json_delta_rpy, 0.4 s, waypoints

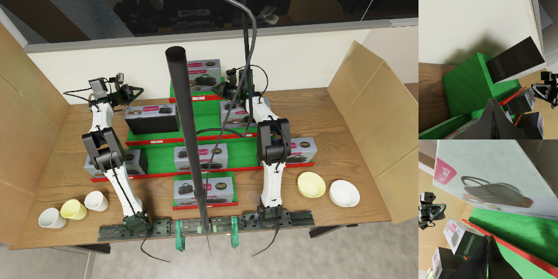R 556 -74 256, 55 77 -31, 37 -56 -74, 0. L 574 268 262, 62 -75 -25, -33 -54 78, 0. Camera -188 -26 972, 54 -1 -84, -6 -100 -3

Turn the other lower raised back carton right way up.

{"right": {"position": {"x": -27.5, "y": 73.3, "z": -22.0}, "rotation": {"roll": -24.7, "pitch": -20.8, "yaw": 16.4}}, "left": {"position": {"x": -53.0, "y": 80.9, "z": -9.3}, "rotation": {"roll": 25.2, "pitch": -19.8, "yaw": -9.9}}}
